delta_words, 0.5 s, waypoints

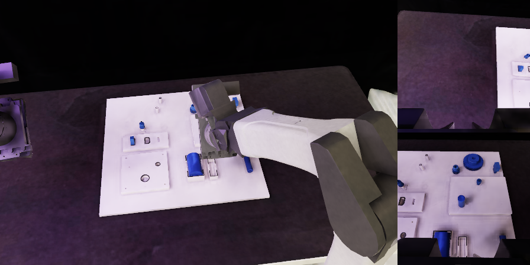R 30 644 535, -8 72 69, 99 0 11, 23. L -339 539 443, -14 77 62, 98 0 21, 25. Camera 731, -1 73 68, 100 1 0

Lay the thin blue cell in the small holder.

R right 86 down 2 near 15 tipaway 3 ccw 1 open 5 L right 0 tipaway 0 close 1
